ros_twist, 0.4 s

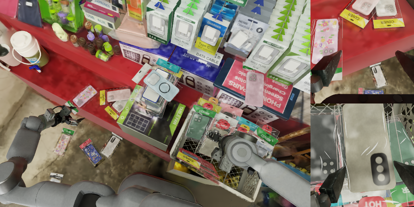R 383 -159 418, 33 7 -94, 9 99 10, 82. L 356 604 129, 57 -35 -74, -53 -85 0, 88. Camera 137 60 1392, 31 9 -95, 29 -96 0

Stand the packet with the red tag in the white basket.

right_twist: {linear: {x: -0.008, y: -0.003, z: -0.058}, angular: {x: -0.21, y: -0.18, z: 0.11}}
right_gripper: {position: 0.040}
left_twist: {linear: {x: 0.047, y: 0.081, z: -0.050}, angular: {x: 0.22, y: 0.25, z: 0.08}}
left_gripper: {position: 0.088}
